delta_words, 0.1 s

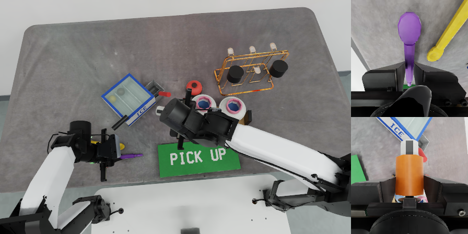R -2 602 231, -26 80 54, 16 -51 84, 42. L -212 764 127, 44 90 5, -11 0 99, 14. Camera 796, -1 94 35, 100 1 0

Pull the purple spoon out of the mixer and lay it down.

R right 0 tipaway 0 close 15 L left 2 down 10 near 1 tipleft 1 close 14
